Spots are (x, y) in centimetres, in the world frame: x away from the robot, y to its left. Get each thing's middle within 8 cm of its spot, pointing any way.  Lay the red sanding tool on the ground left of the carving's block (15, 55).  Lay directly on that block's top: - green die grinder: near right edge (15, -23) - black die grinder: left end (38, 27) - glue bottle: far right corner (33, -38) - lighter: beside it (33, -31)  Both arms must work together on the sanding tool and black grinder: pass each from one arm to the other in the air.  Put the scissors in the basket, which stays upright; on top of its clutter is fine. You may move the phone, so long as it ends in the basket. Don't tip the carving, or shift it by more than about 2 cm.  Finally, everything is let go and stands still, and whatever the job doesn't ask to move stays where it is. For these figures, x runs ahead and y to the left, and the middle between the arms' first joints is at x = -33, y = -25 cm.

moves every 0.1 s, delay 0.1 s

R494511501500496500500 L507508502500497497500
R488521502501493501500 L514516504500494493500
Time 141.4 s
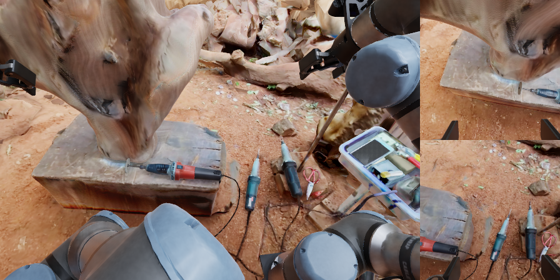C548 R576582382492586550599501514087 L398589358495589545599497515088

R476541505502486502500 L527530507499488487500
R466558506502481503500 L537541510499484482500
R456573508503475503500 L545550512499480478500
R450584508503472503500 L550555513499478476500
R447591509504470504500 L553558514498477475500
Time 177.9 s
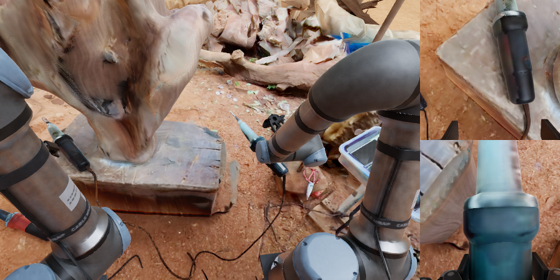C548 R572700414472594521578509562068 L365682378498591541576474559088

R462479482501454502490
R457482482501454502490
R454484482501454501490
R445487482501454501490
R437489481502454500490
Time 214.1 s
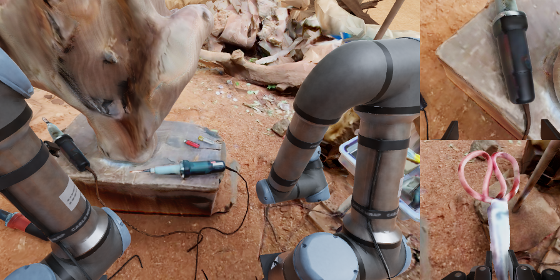C548 R606691403522584549595493469021 L365682378498591541576474559088

R514386480500499506490
R523388476500499505490
R528389473501499505490
R542399466501499504490
R554408459502500503490
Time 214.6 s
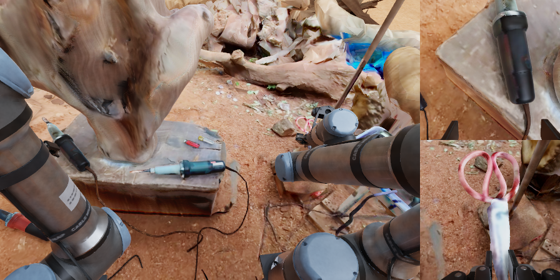C548 R611662398518585549595498470021 L365682378498591541576474559088

R569430451503500502490
R580449446504500501490
R588469442505500500490
R593484440505500499490
R596493439506500498490
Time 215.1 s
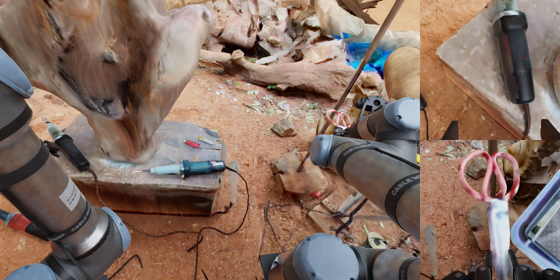C548 R634645383516584551595500470021 L365682378498591541576474559088

R598498439506500498490
R599502439506500498490
R600503439506500498490
R599507440505500498490
R599510441505500498490
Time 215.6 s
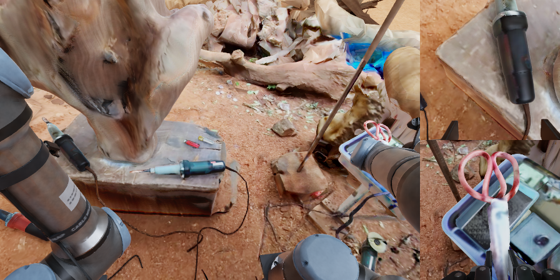C548 R663645365517581556595501470021 L365682378498591541576474559088

R589521449504500498490
R578532458503500498490
R557541470
R539547481
R523542489
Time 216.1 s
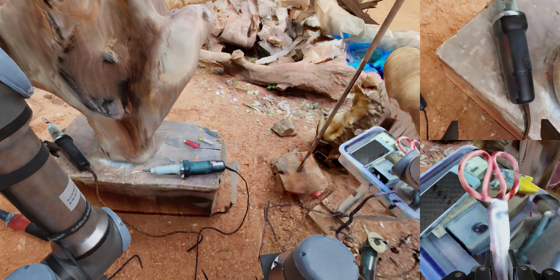C548 R687654352519579559595500470021 L365682378498591541576474559088

R512536494
R506528497
R502523498
R500516499
R500510500
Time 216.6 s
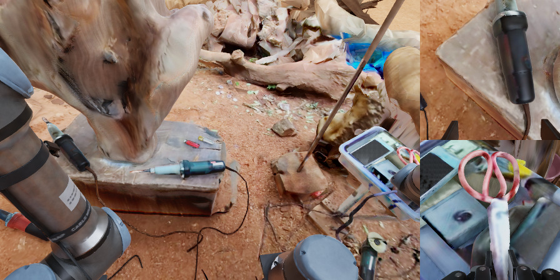C548 R690663351519579559595500470021 L365682378498591541576474559088

R500505500
R500503500
hold
R499500500500499500520
R499500500500499500520
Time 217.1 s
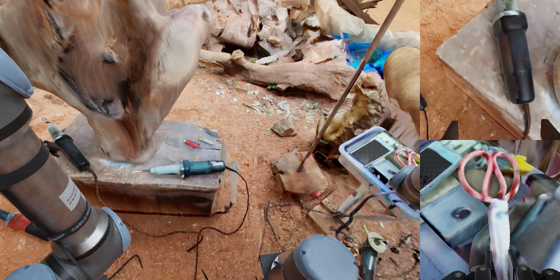C548 R690665351519579559595500470021 L365682378498591541576474559088

R499499499500499500520
R499499499500500501520
R499493497500500501514
R499486496
R498475493
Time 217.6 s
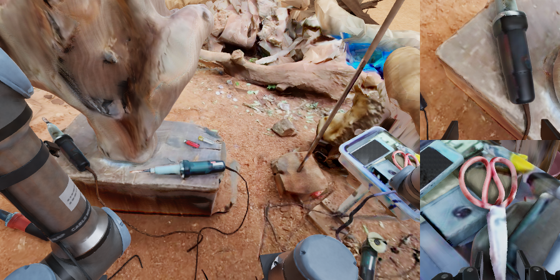C548 R690664351518579559595501470041 L365682378498591541576474559088

R498467491
R497458488500500499540
R496452486500500499540
R495449485500500499540
R495448484500500500540
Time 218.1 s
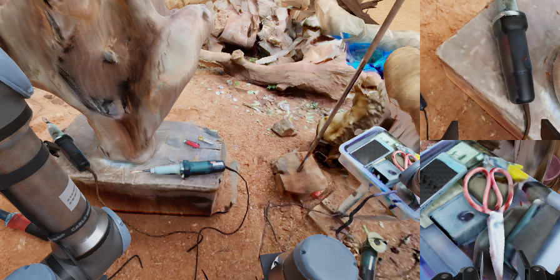C548 R689654347518579559595500470054 L365682378498591541576474559088

R495455486500500500533
R496463489500500500519
R497474492500500500507
R498483495500500500507
R499490498
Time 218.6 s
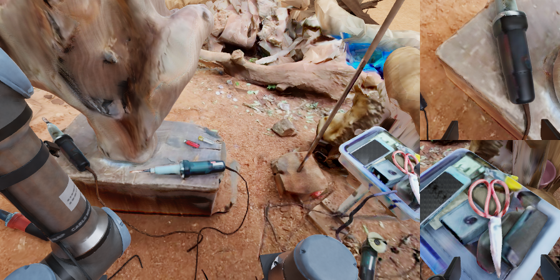C548 R688643344518579559595501470087 L365682378498591541576474559088

R500494499
R500497500
R500498500
R500498500
R500498500
R500498500
R500498500
R500498500
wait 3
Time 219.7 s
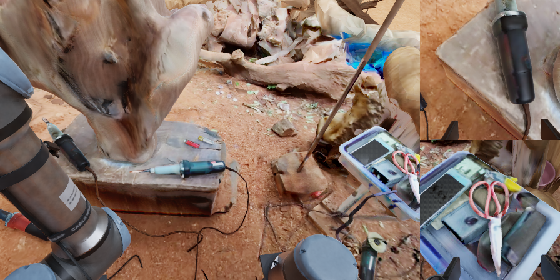C548 R687641344518579559595501470087 L365682378498591541576474559088

hold
hold
hold
hold
hold
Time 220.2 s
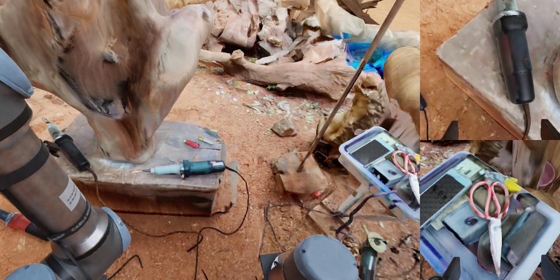C548 R687641344518579559595500470087 L365682378498591541576474559088

hold
hold
hold
hold
hold
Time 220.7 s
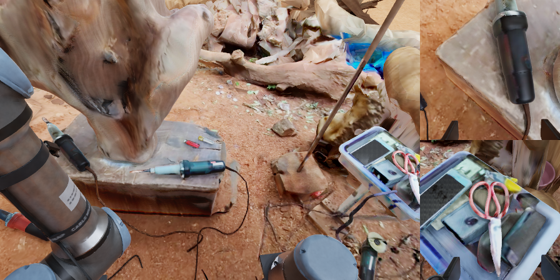C548 R687641344518579559595500470087 L365682378498591541576474559088

hold
hold
hold
hold
hold
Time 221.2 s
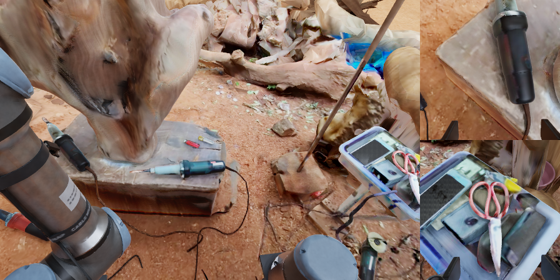C548 R687641344518579559595500470087 L365682378498591541576474559088

done
